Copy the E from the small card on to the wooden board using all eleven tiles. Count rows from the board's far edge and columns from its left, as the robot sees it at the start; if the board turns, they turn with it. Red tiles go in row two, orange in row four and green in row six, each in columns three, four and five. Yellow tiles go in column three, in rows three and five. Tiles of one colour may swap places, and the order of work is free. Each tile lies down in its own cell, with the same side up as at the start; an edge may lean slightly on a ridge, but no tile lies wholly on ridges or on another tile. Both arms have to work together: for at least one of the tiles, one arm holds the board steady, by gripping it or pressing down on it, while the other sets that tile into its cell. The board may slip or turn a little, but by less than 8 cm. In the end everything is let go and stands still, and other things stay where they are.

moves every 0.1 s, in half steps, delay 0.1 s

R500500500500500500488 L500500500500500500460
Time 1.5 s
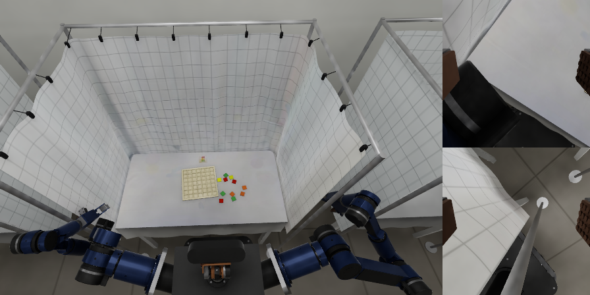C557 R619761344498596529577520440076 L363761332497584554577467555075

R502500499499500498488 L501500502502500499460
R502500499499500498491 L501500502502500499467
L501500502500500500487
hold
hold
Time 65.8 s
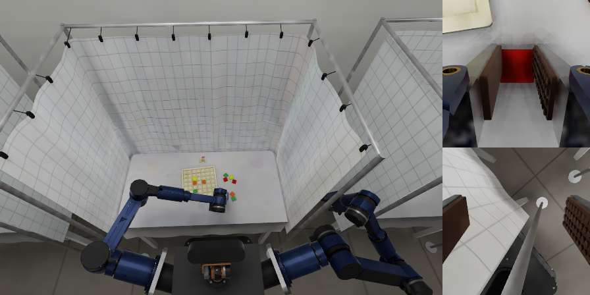C557 R619761344498596528577519439063 L499833375501597524600500499022

L500482500
L500476500
L501472502
L501472502
L500480503
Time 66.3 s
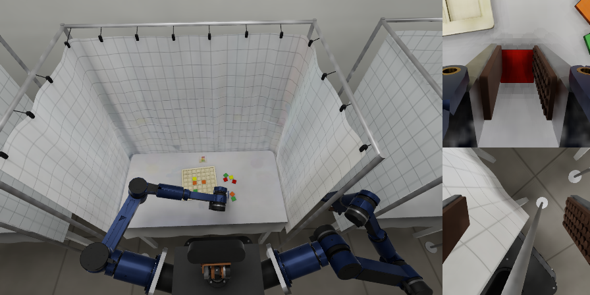C557 R619761344498596528577519439063 L500828375501597524600499499022

L500492500
hold
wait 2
L480500529500498500490
L428502598500492500490
L359504665497484500490
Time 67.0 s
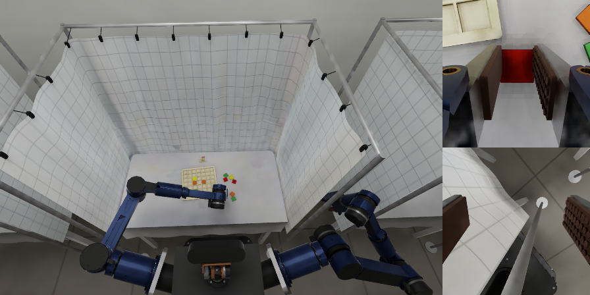C557 R619761344498596528577519439063 L496826380501597524600499499022

L307506687498480501490
L299504662501480502490
L355504601501486502490
L438502538500492500490
L491500505
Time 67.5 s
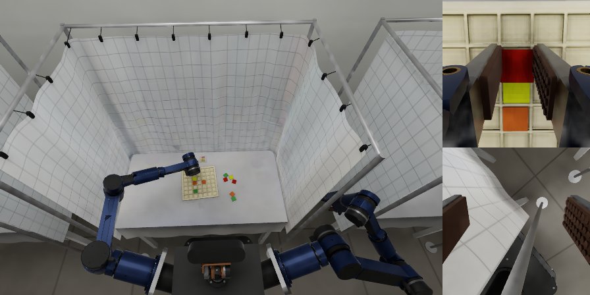C557 R619761344498596528577519439063 L455826418496597524599500514022

hold
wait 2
L500508500
L503522500
L504524499502502499490
L503512497
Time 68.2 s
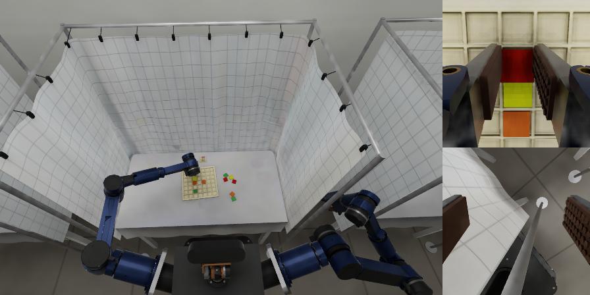C557 R619761344498596528577519439063 L455829418497597524599500513022

hold
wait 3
L498504501
L497506503
L498506501
L498506501
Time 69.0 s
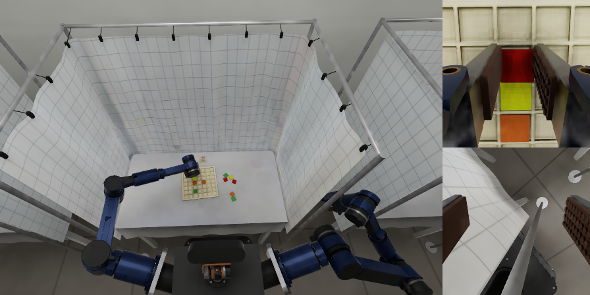C557 R619761344498596528577519439063 L455831417498597524599499513022

L498504501498498501490
L500502500
L500502500500500500514
L500502500500500500512
L500500500500500500508
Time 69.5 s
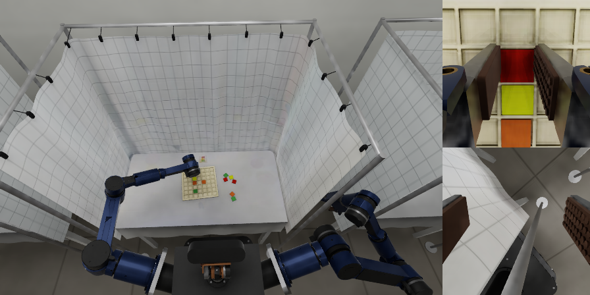C557 R619761344498596528577519439063 L455832418497597523599500514027

hold
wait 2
L500496500
L500490500
L500484500
L500480500
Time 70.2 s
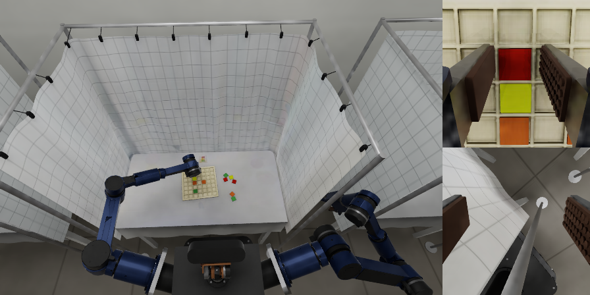C557 R619761344498596528577519439063 L455831418497597524599500514032

L500476500
L500474500
L500484500
L500496500
hold
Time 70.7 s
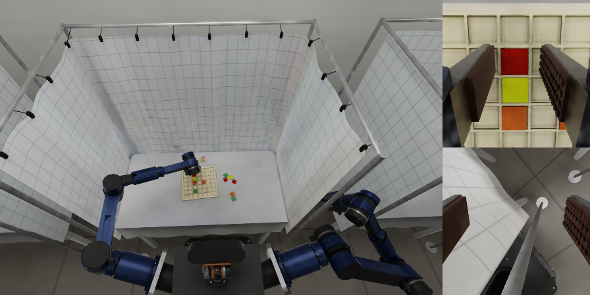C557 R619761344498596528577519439063 L455826418497597524599500514032

hold
L513502503503502500500
L550504508507508502500
L600508508513512503500
L642512500517518502500
L671512484518522500500
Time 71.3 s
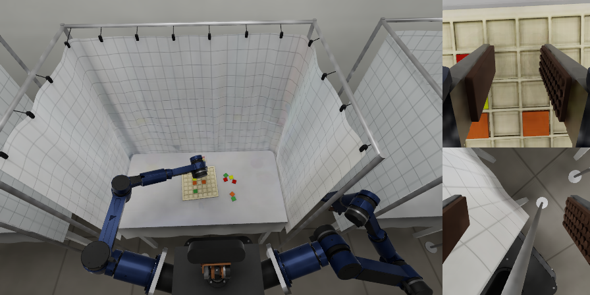C557 R619761344498596528577519439063 L469827420497595531600500507032

L681510468520522499500
L680508448520524499500
L655502446517520499500
L620500448512516498500
L573500463507510499500
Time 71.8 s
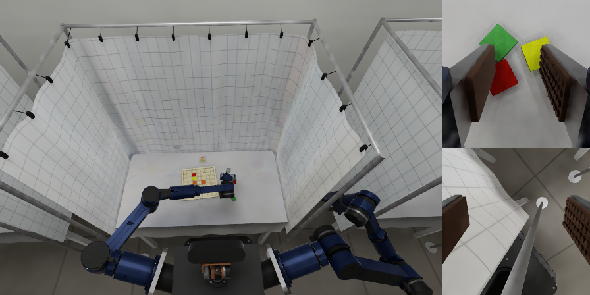C557 R619761344498596528577519439063 L513828410506588547599500488032

L529500482
L506500495
hold
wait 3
L500500503500508500500
L495500507500520500500
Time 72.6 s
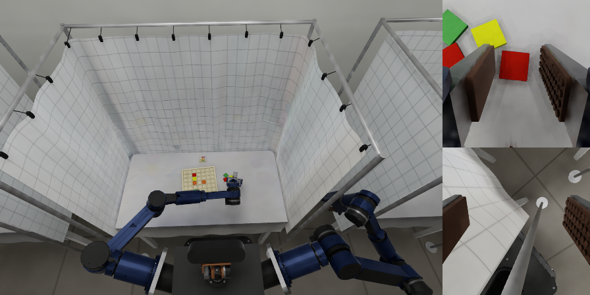C557 R619761344498596528577519439063 L520828407508587549599500483032

L492500509500520500500
L492500506500508500500
L497498503
hold
hold
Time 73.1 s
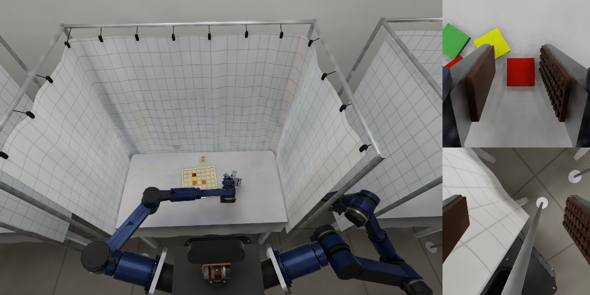C557 R619761344498596528577519439063 L519828408513587548596500474032

hold
L500508500
L501522502
L503524500
L502512499
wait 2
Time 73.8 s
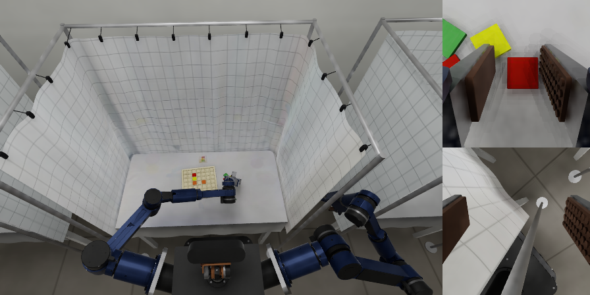C557 R619761344498596528577519439063 L519831408513587548597500474032

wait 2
L502504499
L503508497
L503508497
L503508497
L503506497
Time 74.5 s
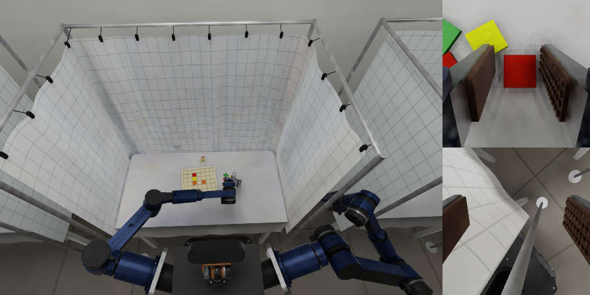C557 R619761344498596528577519439063 L520832408513587548597500474032

L503504497
L502500499502500499482
L500500500502500499482
L498500501500500500489
L500500500499500498493
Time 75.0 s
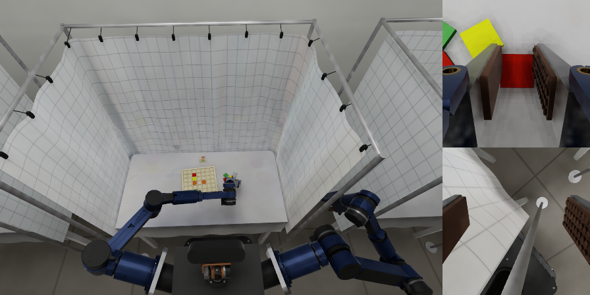C557 R619761344498596528577519439063 L520833408513586549596500474022

L500500500499500498493
L498500501500500500493
L500496500
L499492498
L500482500
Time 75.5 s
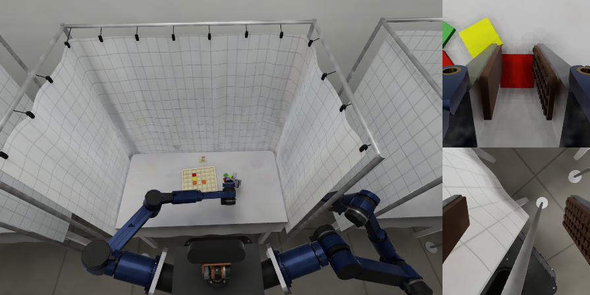C557 R619761344498596528577519439063 L521833407514587548596499473022

L500474500
L500472500
L500472503
L500480503
L501492502
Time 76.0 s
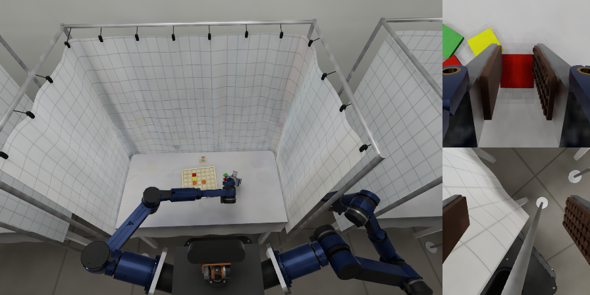C557 R619761344498596528577519439063 L521826407514587548596499473022

hold
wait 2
L476502509498494501490
L422504531498482501490
L357504550500468500490
L311504557500458500490
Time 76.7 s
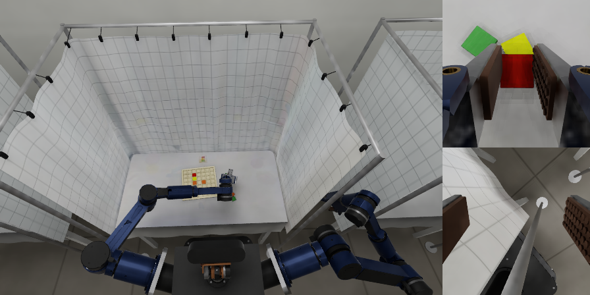C557 R619761344498596528577519439063 L509826411509587549599499483022

L301500547501458502490
L327498528501464502490
L388498514500476500490
L454498510500490500490
L491500502
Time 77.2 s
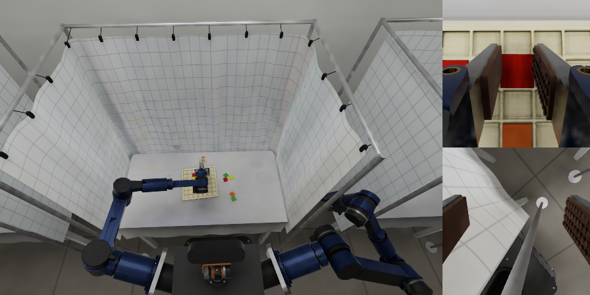C557 R619761344498596528577519439063 L469826420493587549599500514022

hold
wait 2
L503508500
L506522501
L509524498500502500490
L504512499
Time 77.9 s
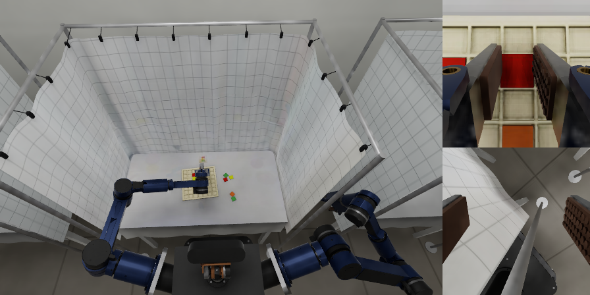C557 R619761344498596528577519439063 L469829420493587549599500514022

hold
hold
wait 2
L498504501
L498506501
L498506501
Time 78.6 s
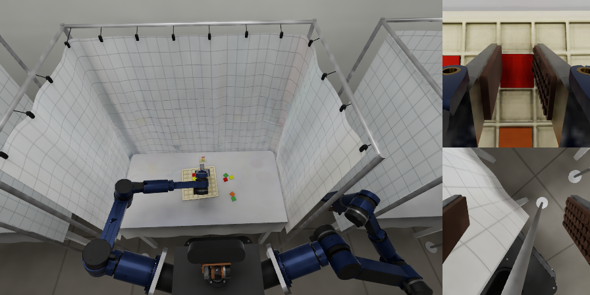C557 R619761344498596528577519439063 L469830420493587550599500513022

L500506503
L498504501
L500504500
L500502500500500500514
L500500500500500500512
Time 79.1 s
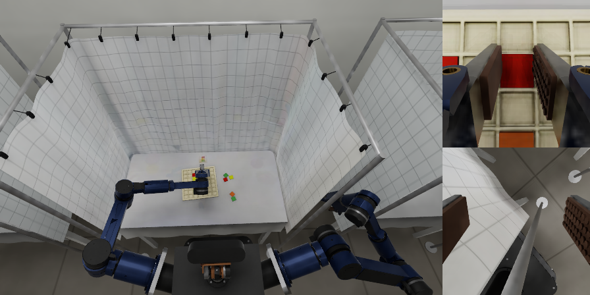C557 R619761344498596528577519439063 L469831421493587550599500513023

L500500500500500500509
hold
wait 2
L500494500
L500490500
L500484500
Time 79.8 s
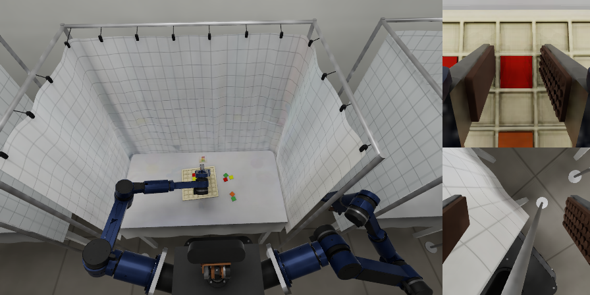C557 R619761344498596528577519439063 L470831421494587550599500513032

L500480500
L498476501
L498474501
L501484502
L500496500
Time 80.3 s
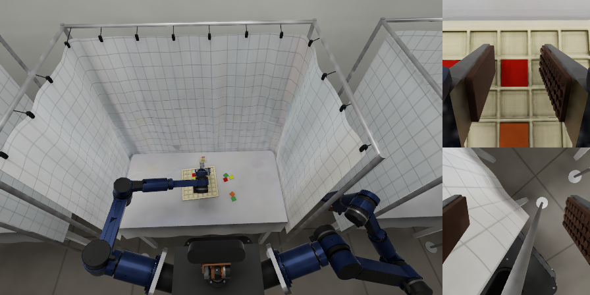C557 R619761344498596528577519439063 L470825420494587550599500513032

hold
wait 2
L502498499498502501500
L504492499494508502500
L509482498491514505500
L512474495489520506500
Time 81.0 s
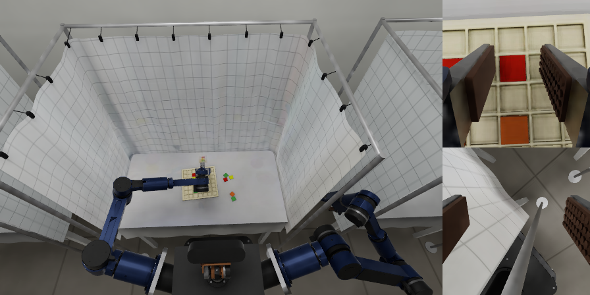C557 R619761344498596528577519439063 L471824419495588547600502508032

L518468490488526507500
L521460491487530506500
L527456488485532504500
L531454487487530503500
L534454485490530500500
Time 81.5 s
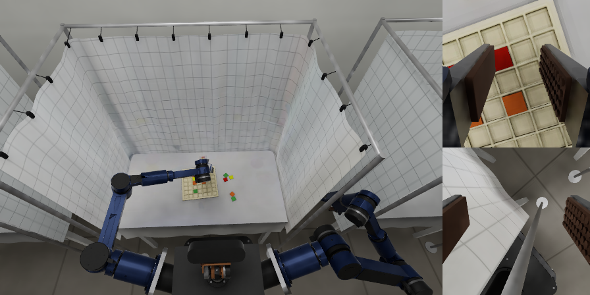C557 R619761344498596528577519439063 L476815416501593536598507479032

L530460486492526499500
L522468489493520498500
L515480496497512500500
L504492499
hold
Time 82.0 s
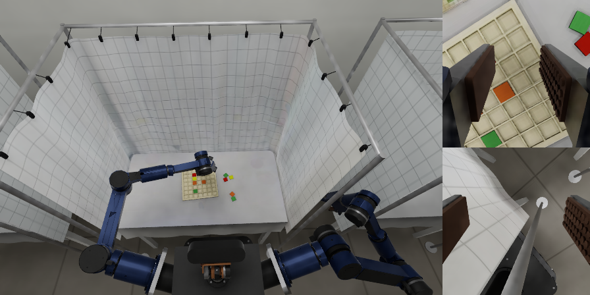C557 R619761344498596528577519439063 L482807414507595529592505461032

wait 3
L503502500
L509506498499506498500
L515512496496512498500
L520518496495516497500
L529524494495522497500
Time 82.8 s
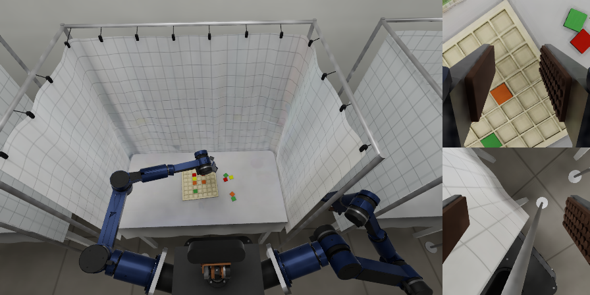C557 R619761344498596528577519439063 L484808414510596527589504455032

L533528493495526497500
L539530491495528494500
L539530494496530493500
L542530494498534491500
L546530496500534490500
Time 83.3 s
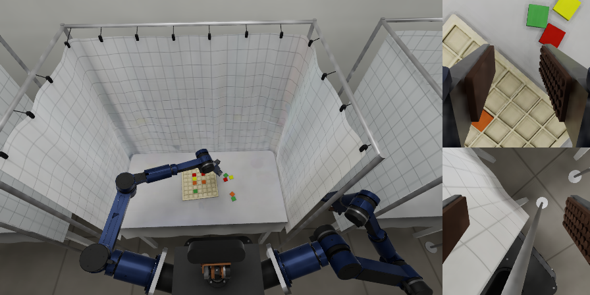C557 R619761344498596528577519439063 L494816412522596519573497432032

L544530497501532492500
L544528497502532490500
L544526500505530488500
L541524503507528489500
L537520504507526489500
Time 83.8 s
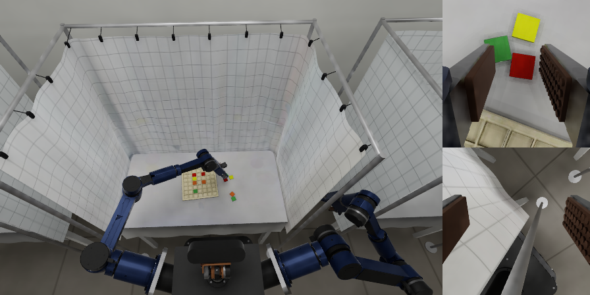C557 R619761344498596528577519439063 L506823412536592513548494412032

L534518503507522489500
L528516506509520492500
L524512507509518492500
L519510505508514494500
L514508504505508496500
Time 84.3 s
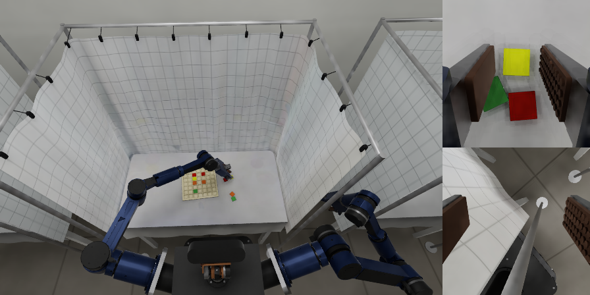C557 R619761344498596528577519439063 L515827414547588512528498404032

L507504502
hold
hold
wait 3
L502508499
L502522499502502499500
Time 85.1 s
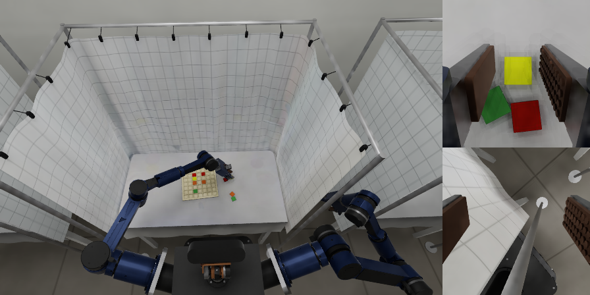C557 R619761344498596528577519439063 L516828414548587512526499403032

L502524499
L502512499
hold
hold
hold
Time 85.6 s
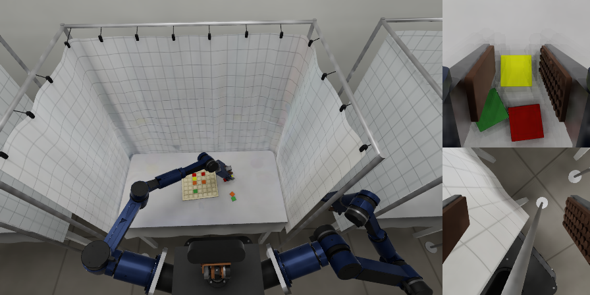C557 R619761344498596528577519439063 L517831414549587512525499403032

hold
L500504500
L498508501
L498508501
L500506500
L500504500
L500504500
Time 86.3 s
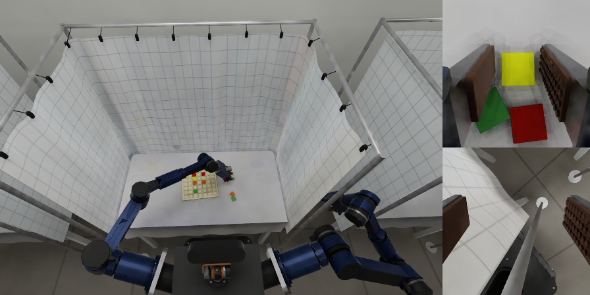C557 R619761344498596528577519439063 L516832414549587512525500403032

L500502500500498500482
L500500500500498500482
L500500500500500500489
L500500500500500500493
L500500500500500500493
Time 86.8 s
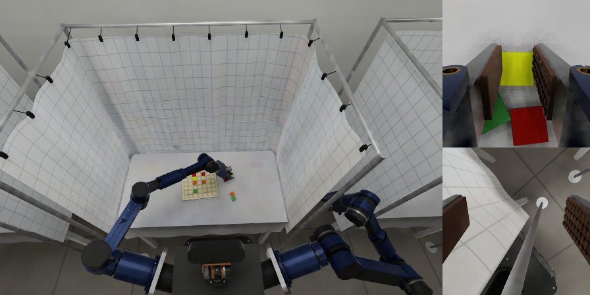C557 R619761344498596528577519439063 L516833414549586513526500403022

L500500500500500500493
L500494500
L500490500
L498482501
L498474501
L500472503
L500472503
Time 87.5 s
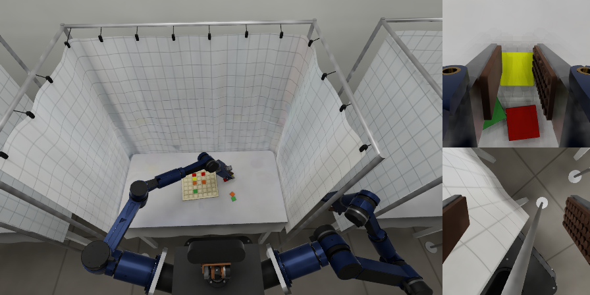C557 R619761344498596528577519439063 L517829414549586512525500403022

L500482500
L500494500
hold
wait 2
L499498498
L492496494497496503490
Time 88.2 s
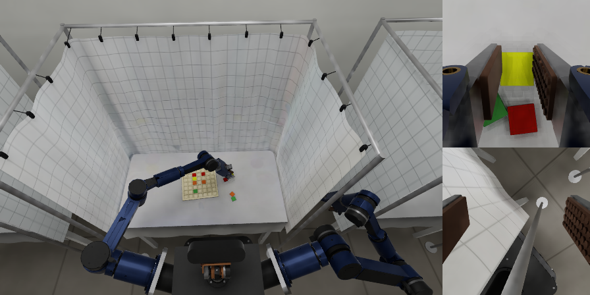C557 R619761344498596528577519439063 L517826414549586512525500403022

L484496487494492505490
L478492482491488508490
L469490479489484509490
L464486478490482510490
L457484476490480513490
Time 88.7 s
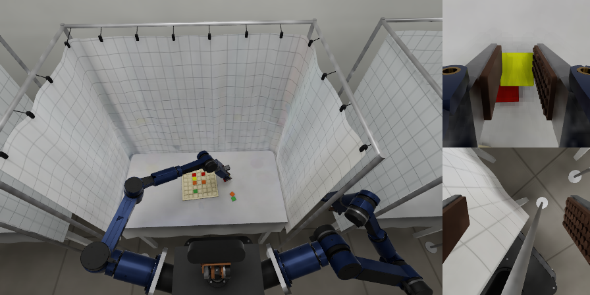C557 R619761344498596528577519439063 L511824409542590510537494407022

L451482475490476513490
L448480478491474515490
L444478479494472515490
L444476482497472513490
L442476483499474514490
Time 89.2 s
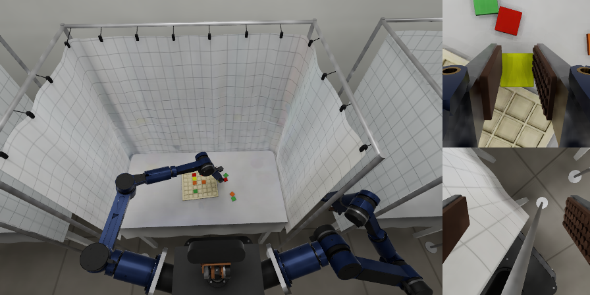C557 R619761344498596528577519439063 L497819402526596511560493420022

L446476488500474513490
L451476491502476509490
L457478491504478507490
L465482492504482507490
L473486496502488506490
